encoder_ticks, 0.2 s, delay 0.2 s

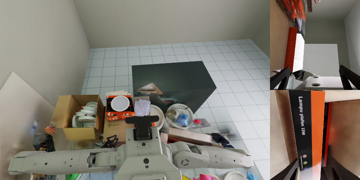R joints 39 -79 33 120 -9 -41 -3, 152 -389 -247, 22 -7 -97, 93 -29 23, 52. L joints 1 104 -80 -144 131 -19 53, 191 200 119, 66 -76 0, 1 0 100, 83. Camera -102 45 1220, 57 -2 -82, -6 -100 -2
2487,1153,2428,3413,1941,1578,2017,52,2065,3235,1135,404,3535,1827,2652,83

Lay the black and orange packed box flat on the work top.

2432,1176,2437,3379,1972,1581,2132,55,2065,3235,1135,404,3535,1827,2652,84
